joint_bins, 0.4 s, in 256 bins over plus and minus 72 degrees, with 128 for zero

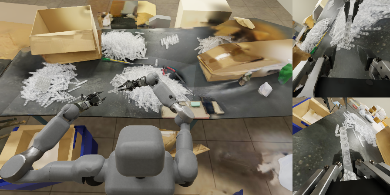R joints 12 79 -32 50 18 21 -62, 620 200 152, -2 90 -44, 71 32 62, 17. L joints 5 1 31 -114 -38 6 22, 541 298 181, 76 -46 -45, -64 -43 -64, 44. Camera -104 -6 1140, 55 -2 -83, 2 -100 3

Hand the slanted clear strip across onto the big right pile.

120 107 132 147 137 96 136 7 128 139 128 125 124 122 130 131
